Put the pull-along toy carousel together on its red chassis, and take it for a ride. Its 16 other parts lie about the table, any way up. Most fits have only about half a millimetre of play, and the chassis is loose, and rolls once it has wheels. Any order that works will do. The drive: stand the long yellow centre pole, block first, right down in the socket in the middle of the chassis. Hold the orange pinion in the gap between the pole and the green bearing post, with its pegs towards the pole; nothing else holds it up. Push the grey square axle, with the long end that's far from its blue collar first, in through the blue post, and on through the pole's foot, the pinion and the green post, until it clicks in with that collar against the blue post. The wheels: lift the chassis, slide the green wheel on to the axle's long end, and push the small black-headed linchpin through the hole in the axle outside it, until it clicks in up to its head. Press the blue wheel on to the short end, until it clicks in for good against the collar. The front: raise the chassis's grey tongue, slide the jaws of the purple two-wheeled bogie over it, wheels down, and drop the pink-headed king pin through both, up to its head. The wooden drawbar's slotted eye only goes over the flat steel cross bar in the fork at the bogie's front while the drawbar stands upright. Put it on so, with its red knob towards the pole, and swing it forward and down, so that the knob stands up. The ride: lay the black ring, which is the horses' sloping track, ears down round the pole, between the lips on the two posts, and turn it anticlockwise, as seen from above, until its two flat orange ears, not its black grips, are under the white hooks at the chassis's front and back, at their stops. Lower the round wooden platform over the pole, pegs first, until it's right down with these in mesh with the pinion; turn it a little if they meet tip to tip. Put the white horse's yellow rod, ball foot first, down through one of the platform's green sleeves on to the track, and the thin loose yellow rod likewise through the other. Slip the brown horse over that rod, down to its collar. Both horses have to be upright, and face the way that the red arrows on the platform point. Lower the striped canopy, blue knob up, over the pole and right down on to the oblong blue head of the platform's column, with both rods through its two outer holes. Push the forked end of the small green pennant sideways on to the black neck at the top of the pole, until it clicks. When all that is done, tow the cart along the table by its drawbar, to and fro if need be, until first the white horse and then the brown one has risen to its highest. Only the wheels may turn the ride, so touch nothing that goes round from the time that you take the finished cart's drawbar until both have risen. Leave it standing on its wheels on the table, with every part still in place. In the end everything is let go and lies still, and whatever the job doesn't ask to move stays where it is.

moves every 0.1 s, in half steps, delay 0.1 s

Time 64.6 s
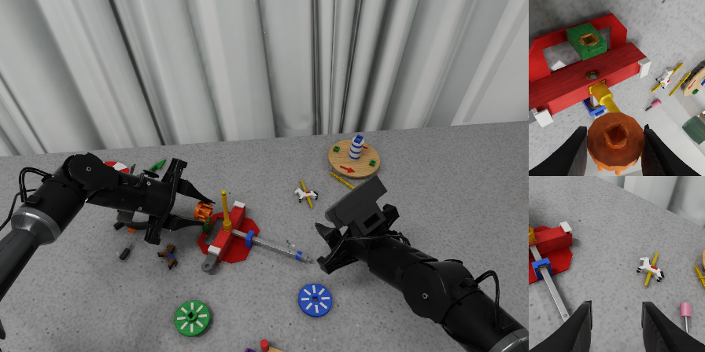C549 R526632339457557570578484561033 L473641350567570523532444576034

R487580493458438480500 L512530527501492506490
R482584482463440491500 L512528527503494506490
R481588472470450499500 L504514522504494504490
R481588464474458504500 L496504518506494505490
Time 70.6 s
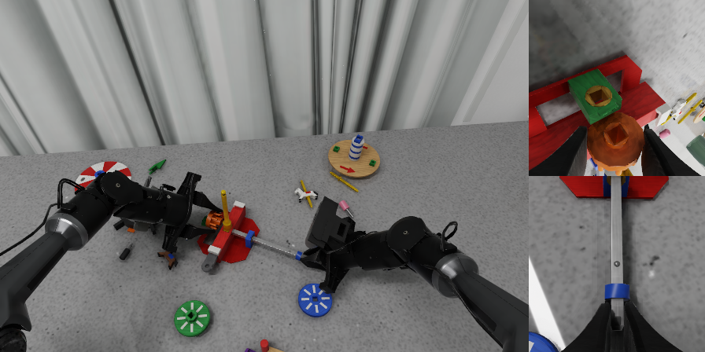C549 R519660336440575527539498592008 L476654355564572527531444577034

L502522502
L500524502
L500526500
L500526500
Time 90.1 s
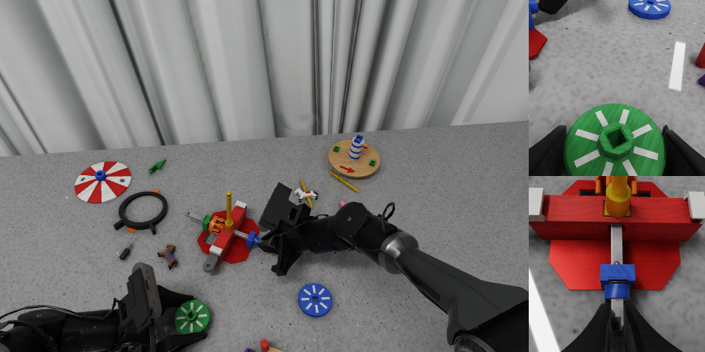C549 R499660344437573527538499593008 L470658310581550531536501407060

L541390538506452478490
L521394572503432472490
L490400604497420468490
L457414619489418467490
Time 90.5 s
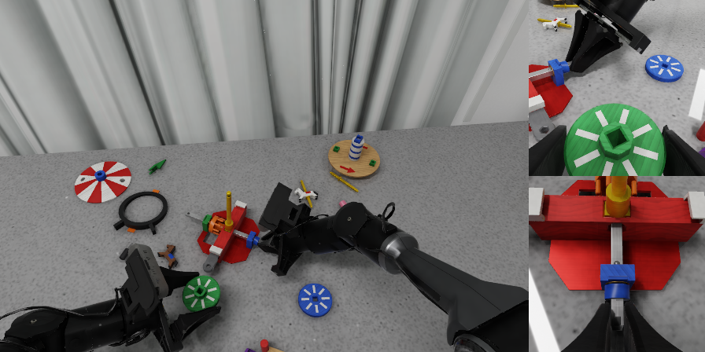C549 R499660344437573527538499593008 L475642318574540555560498420060

L441424617483418466490
L428438610479422466490
L420450601475424468490
L417470591469430467490
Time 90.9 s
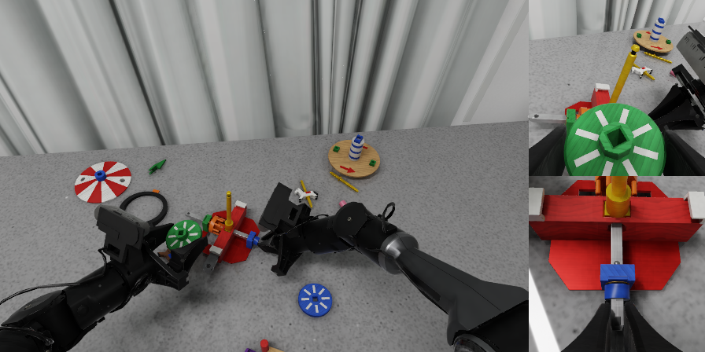C549 R499660344437573527538499593008 L465631337549535580587476457060

L418484581465434469490
L423496569461440468490
L424504563459442466490
L435514552455450464490
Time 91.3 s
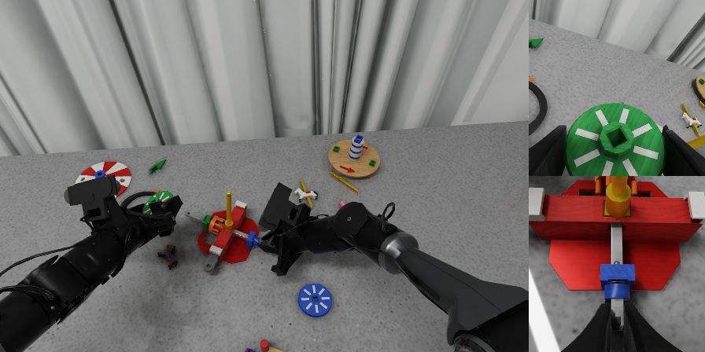C549 R499660344437573527538499593008 L453631348525548584588452501060

L443518547455454464490
L460520538453464464490
L469522535453468462490
L485520531456478460490
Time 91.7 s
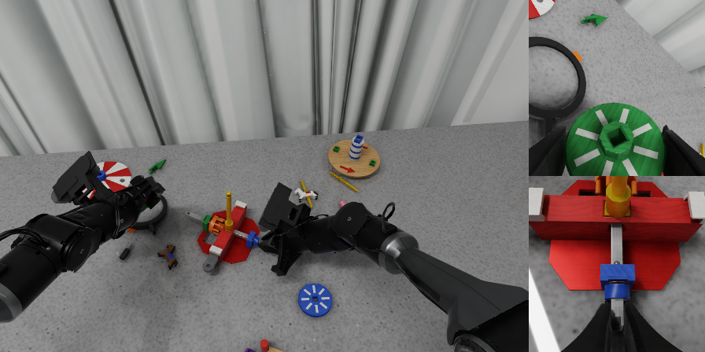C549 R499660344437573527538499593008 L446636354518566573572440536060

L493518528458484458490
L504514524464492460490
L510512523465496461490
L514510519469500463490
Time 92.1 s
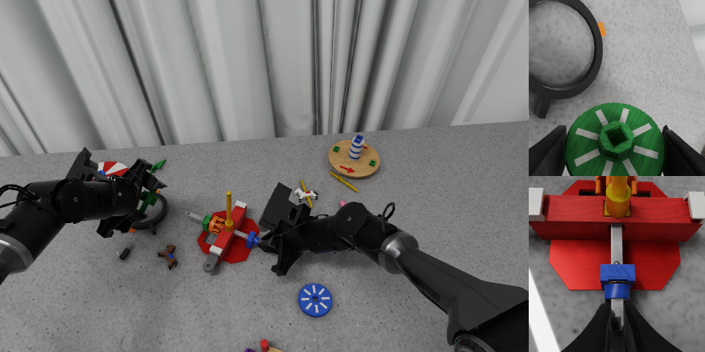C549 R499660344437573527538499593008 L447643360531578554548438562060

L516508518471504463490
L517510514475508468490
L519512510477510470490
L520520504480512474490
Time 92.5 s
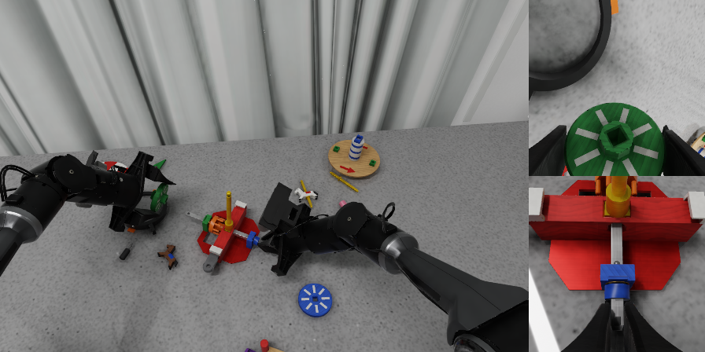C549 R499660344437573527538499593008 L451648364547578541536441572060

L520526498482514478490
L519522492485514485490
L517518488489514489490
L515506485493512493490
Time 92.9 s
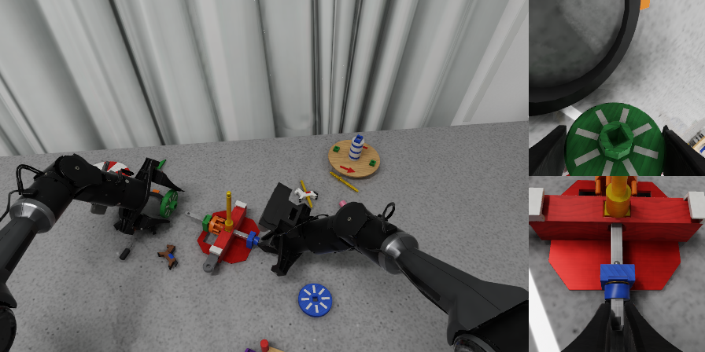C549 R499660344437573527538499593008 L453656365555577531533445577060

L512498483494510495490
L510488483496508496490
L508486483498508498490
L508486483498508498490
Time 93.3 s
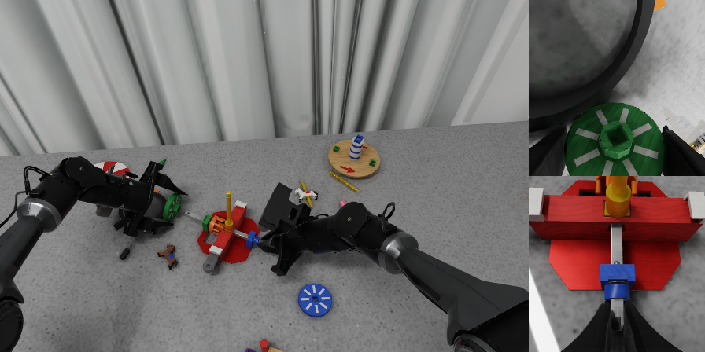C549 R499660344437573527538499593008 L454658366557577529534446577060

L506486480498508498490
L508486481496508498490
L508486481496508498490
L505486484498506498490
L503486488
L501488494
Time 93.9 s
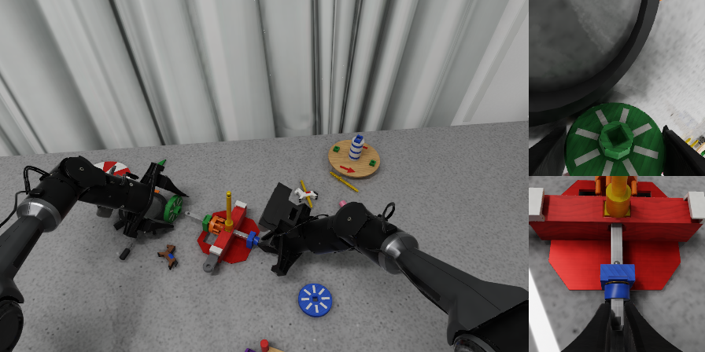C549 R499660344437573527538499593008 L455658364558577527535447577060

L500488496
L500490500
L498494500
hold
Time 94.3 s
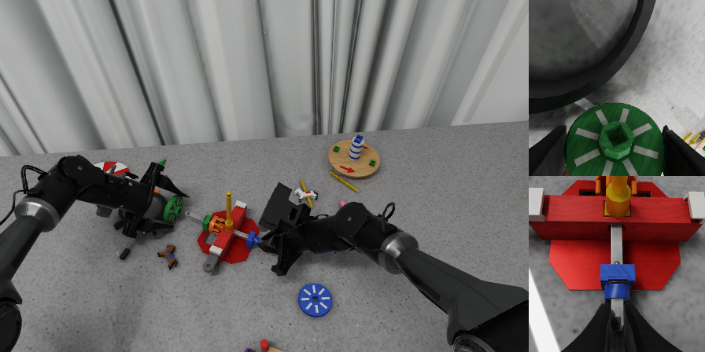C549 R499660344437573527538498593008 L455657363558577526536447577060

hold
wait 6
L506500499
L512500497
L512500497
